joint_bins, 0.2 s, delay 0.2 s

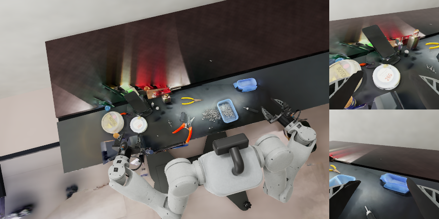R joints -131 -80 148 -107 25 4 69, 255 -413 162, 90 34 -26, 35 -94 -2, 82. L joints 123 -80 -150 -121 -1 29 -79, 270 391 173, 77 -33 -54, -38 -92 2, 82. Camera 47 249 1413, 25 -6 -97, -25 -97 0

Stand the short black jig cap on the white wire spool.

128 128 128 128 128 128 128 255 124 128 138 127 119 132 149 255
